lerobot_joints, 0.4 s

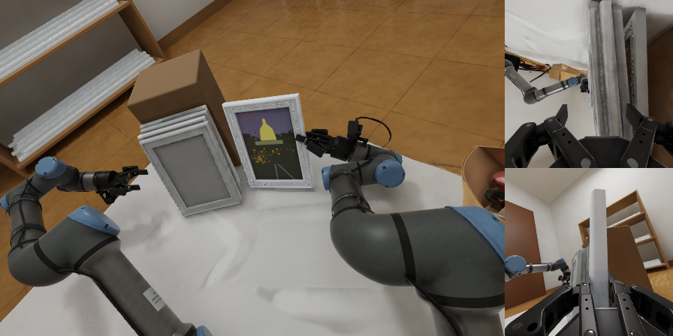R joints -79 -147 -67 -88 209 -112, 798 16 224, 8 91 40, 97 2 -24, 25. L joints -34 -147 -36 -155 44 -31, 610 585 216, 25 -93 -27, 92 31 -23, 87. Camera 152 -202 881, 56 39 -73, 24 -92 -31
{"right_j1.pos": -78.5, "right_j2.pos": -147.2, "right_j3.pos": -67.1, "right_j4.pos": -88.4, "right_j5.pos": 208.5, "right_j6.pos": -111.9, "right_grip.pos": 28, "left_j1.pos": -33.7, "left_j2.pos": -146.6, "left_j3.pos": -36.2, "left_j4.pos": -154.7, "left_j5.pos": 44.3, "left_j6.pos": -31.3, "left_grip.pos": 99}

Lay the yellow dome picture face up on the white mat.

{"right_j1.pos": -78.9, "right_j2.pos": -141.5, "right_j3.pos": -76.6, "right_j4.pos": -92.4, "right_j5.pos": 211.5, "right_j6.pos": -120.5, "right_grip.pos": 0, "left_j1.pos": -33.7, "left_j2.pos": -146.6, "left_j3.pos": -36.2, "left_j4.pos": -154.7, "left_j5.pos": 44.3, "left_j6.pos": -31.3, "left_grip.pos": 100}
